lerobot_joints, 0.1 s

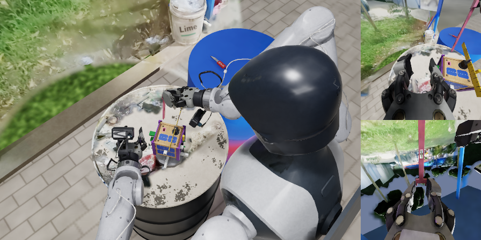R joints 53 -60 -39 -133 -100 -38 44, 452 -18 331, 87 38 -31, -32 92 23, 26. L joints -10 -20 28 -118 11 5 15, 476 130 237, 70 -69 -18, -70 -71 0, 41. Camera -13 398 1192, 36 -37 -86, -72 -70 0
{"right_j1.pos": 53.5, "right_j2.pos": -60.5, "right_j3.pos": -39.0, "right_j4.pos": -133.2, "right_j5.pos": -99.6, "right_j6.pos": -38.1, "right_j7.pos": 44.4, "right_grip.pos": 22, "left_j1.pos": -10.2, "left_j2.pos": -20.1, "left_j3.pos": 27.9, "left_j4.pos": -118.3, "left_j5.pos": 10.5, "left_j6.pos": 5.3, "left_j7.pos": 14.8, "left_grip.pos": 34}

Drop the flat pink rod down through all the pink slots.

{"right_j1.pos": 53.5, "right_j2.pos": -69.1, "right_j3.pos": -41.7, "right_j4.pos": -135.4, "right_j5.pos": -107.8, "right_j6.pos": -41.2, "right_j7.pos": 48.2, "right_grip.pos": 0, "left_j1.pos": -10.2, "left_j2.pos": -20.1, "left_j3.pos": 27.9, "left_j4.pos": -118.3, "left_j5.pos": 10.5, "left_j6.pos": 5.3, "left_j7.pos": 14.8, "left_grip.pos": 35}
